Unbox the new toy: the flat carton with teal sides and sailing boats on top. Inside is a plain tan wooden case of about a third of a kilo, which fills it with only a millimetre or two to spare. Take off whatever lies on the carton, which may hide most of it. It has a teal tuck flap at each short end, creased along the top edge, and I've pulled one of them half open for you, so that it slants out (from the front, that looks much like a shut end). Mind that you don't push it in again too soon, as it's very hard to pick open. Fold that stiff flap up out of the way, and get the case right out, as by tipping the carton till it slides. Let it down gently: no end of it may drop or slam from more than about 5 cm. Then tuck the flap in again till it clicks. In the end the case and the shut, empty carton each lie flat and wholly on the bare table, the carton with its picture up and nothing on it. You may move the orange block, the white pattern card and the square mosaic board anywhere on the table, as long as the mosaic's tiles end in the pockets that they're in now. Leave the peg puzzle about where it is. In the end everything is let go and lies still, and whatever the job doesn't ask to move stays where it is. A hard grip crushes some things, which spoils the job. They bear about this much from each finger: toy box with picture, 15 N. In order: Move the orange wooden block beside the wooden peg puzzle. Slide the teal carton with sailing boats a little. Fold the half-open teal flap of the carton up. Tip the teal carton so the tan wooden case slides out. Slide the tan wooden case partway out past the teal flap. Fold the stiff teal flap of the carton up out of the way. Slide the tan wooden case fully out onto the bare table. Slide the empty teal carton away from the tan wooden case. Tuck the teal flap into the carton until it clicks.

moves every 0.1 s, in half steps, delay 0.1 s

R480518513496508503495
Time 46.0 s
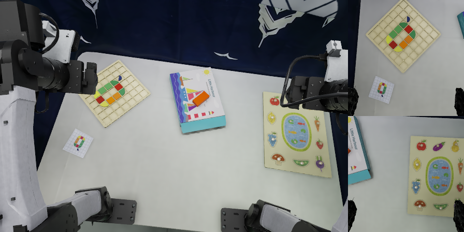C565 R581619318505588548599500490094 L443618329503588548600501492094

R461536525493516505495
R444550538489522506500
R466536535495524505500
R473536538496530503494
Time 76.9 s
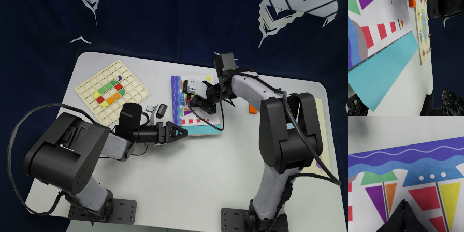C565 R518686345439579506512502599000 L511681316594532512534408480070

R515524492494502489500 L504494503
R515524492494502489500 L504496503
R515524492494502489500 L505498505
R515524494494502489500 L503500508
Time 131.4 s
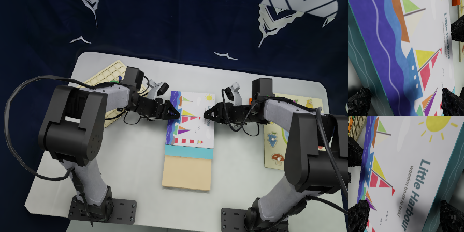C565 R534685332424562521565574517069 L503688333579561497557424469069

R476486459497494508500 L508474481505506491500
R487492465496496503500 L499480492506502497500
R504492469496498499500 L484482500504500501500
R520490469495500495500 L468484504505498505500
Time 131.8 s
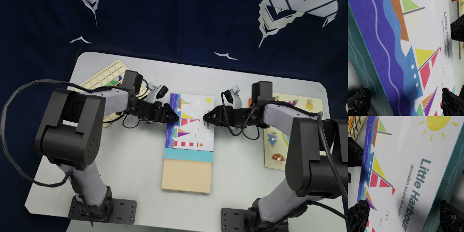C565 R534685331424562521565574518069 L502688332579561497557424469069

R528470468497496492500 L459480495504500503500
R532448470503492492500 L454478490506500503500
R523428477513484488500 L462476475506502499500
R510418481518478485500 L472476459505504495500
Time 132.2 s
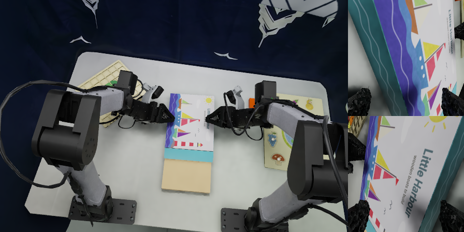C565 R536680329424563520566573521069 L497688331579561498558424470069

R490438473522472481492 L481478450503504494500
R482464468523468477492 L483478450503504492500
R469488462525464475484 L484476454505502491500
R468498468529464474488 L484476456505502491500
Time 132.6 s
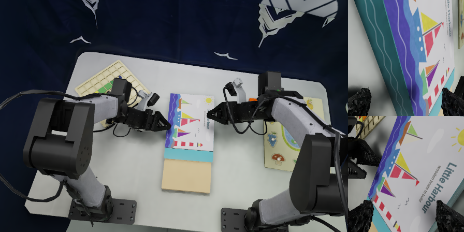C565 R533672328426565517566565539056 L495687323581559496556422472069

R470498474533464473485 L486478455507502491500
R473500479537466473491 L486478457507502489500
R473504481539466473486 L486478455505502489500
R474508485541466472490 L487478459507502489500
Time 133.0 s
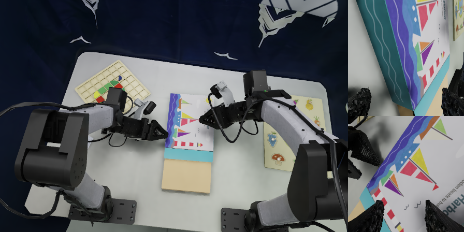C565 R525672325429570512561552559037 L493687315583556496553420473069

R474508487543464472485 L488478457505504489500
R475508491545466472490 L488480453505504489500
R475506491545466474485 L487482451503502490500
R475506493545466474490 L487482449503502490500
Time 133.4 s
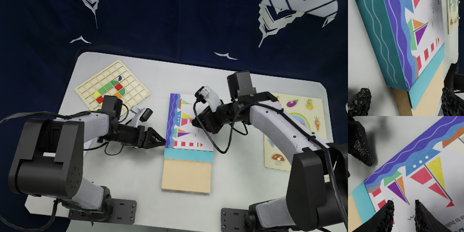C565 R518673323434574511552535578018 L492686308585552495549417473069

R475504497545466474489 L490482453503502492500
R478506499545466474493 L492484457505502493500
R486516502543470476492 L497486460505502495500
R495524505538476481495 L498488466503502496500
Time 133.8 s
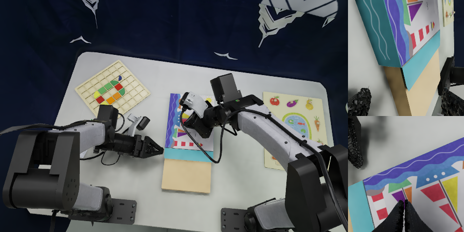C565 R511675321439578512539517591000 L491685301587550495547416472069

R505524505530486484500 L499490478
R511524509525492489500 L500490484
R513524508519494489500 L498490486
R513524508517496492500 L498490488
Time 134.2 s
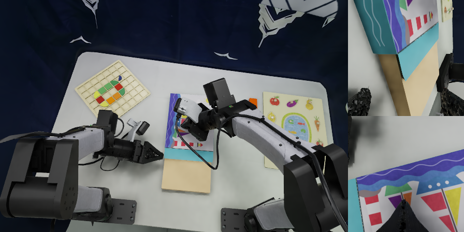C565 R510678321441579515533507594000 L491685298587549495546415473069

R513526506513496492500 L500490488
R512530502511496490500 L500490488
R512532502509498491500 L501490490
R514532500509498491500 L501490492
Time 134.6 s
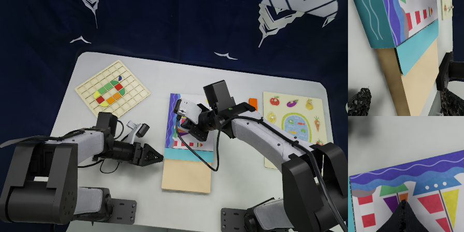C565 R510680322440579516531504595000 L491686297587549495546415473069

R514528500509498491500 L499490494
R514522500507498491500 L500490498
R512518502507500491500 L500490500
R512518500505500491500 L500490500
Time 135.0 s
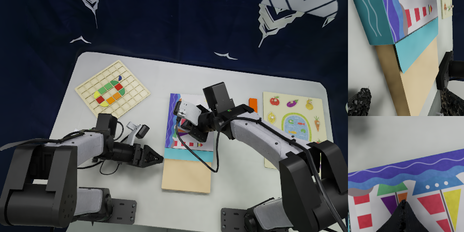C565 R510681322441579517530502595000 L491686296587549495546415473069

R512516500505500491500 L500490500
R514516498505500491500 L500492500
R512514498503500494500 L500494498
R508510499 L499498496
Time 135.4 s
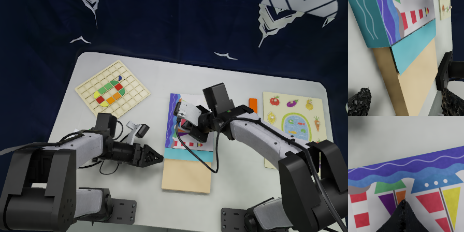C565 R511683322443580518530501595000 L491684296587548496545416471069

R504502501 L499500496
hold
hold
hold
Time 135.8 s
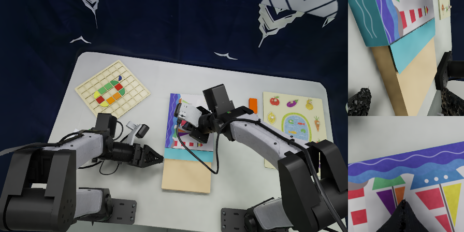C565 R512683322444581518530499595000 L491684296587548495545416471069

hold
hold
hold
R502504500 L517498506500498500500
R502510502 L534498512500494500500
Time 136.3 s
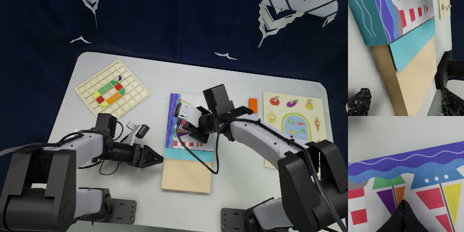C565 R512683322444581518530499595000 L491684296587548495545415471069

R504514501 L541496517502492500500
R504516501 L540496527502490500500
R508520497498500498500 L533496534502488500500
R512524496496502497500 L529498533504488501500
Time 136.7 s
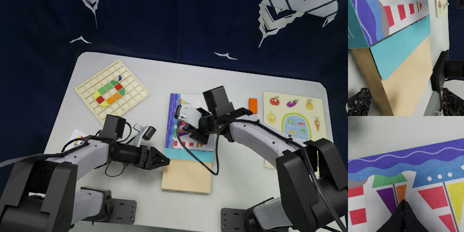C565 R512686321444581518529499596000 L497684294588547493543414472069

R515526494493502495500 L522498529504488503500
R517526492493504493500 L516498528505490505500
R517524492493504493500 L510500529507490505500
R517526492491504493500 L510496527508492503500
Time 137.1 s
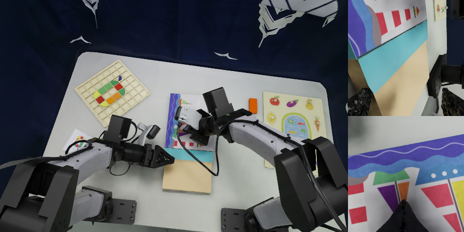C565 R512686321444581517529500596000 L500683295588547494545414476069

R519528489491504493500 L509492525510494503500
R519528489491504493500 L509488523512496500500
R519528489491504493500 L511486523514496500500
R519528489491504491500 L511482521513496494500
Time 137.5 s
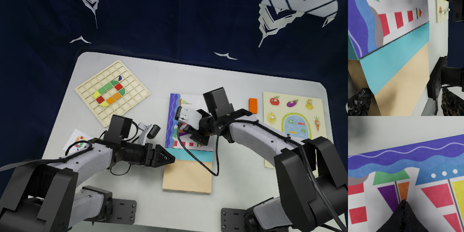C565 R512686321444581517529500596000 L500683295587548495546414478069

R519528489491504491500 L513480519513496490500
R519528489491504491500 L512476515512498484500
R519528489491504491500 L513472510512498480500
R519528489491504491500 L513472510512500480500
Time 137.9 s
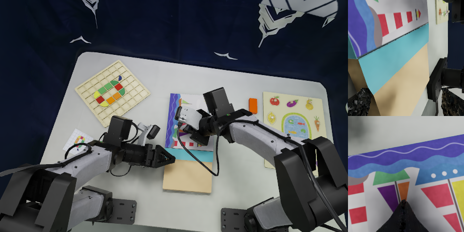C565 R512686321444581517529500596000 L500683295588547497546414477069

R519528489491504491500 L514474512510502483500
R519528489491504491500 L514474512510502485500
R519528489491504491500 L514474512510502485500
R519528489491504491500 L514474512508502485500
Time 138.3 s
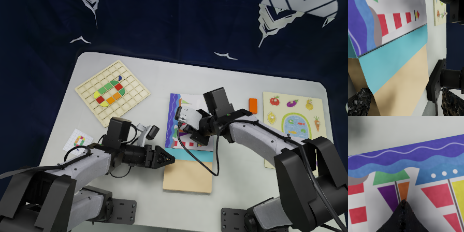C565 R512686321444581517529500596000 L500683295589546498545413477069

R519528489491504491500 L514474512508504487500
R519528489491504491500 L514474512510504487500
R519528489491504491500 L514474512510504487500
R519528489491504491500 L506478515510502487500
R519528489491504491500 L500484518513502488500
R519528489491504491500 L500484518513502488500
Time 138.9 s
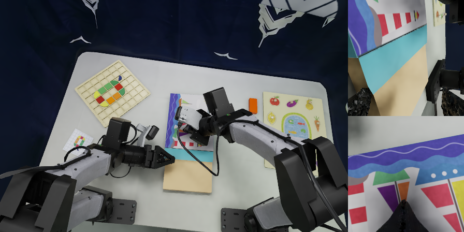C565 R512686321444581517529500596000 L500683295589545498544413478069

R519528489491504491500 L496490519513502490500
R519528489491504491500 L492496519513500494500
R519528489491504491500 L493500521514500496500
R519528489491504491500 L493502523514500500500
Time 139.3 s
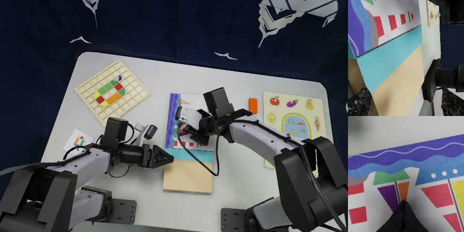C565 R512686321444581517529500596000 L499682295591541499540411476069

R519528489491504491500 L493504525510500503500
R519528489491504491500 L498500531508500503500
R519528489491504491500 L502496534506500503500
R519528489491504491500 L502496532506498503500
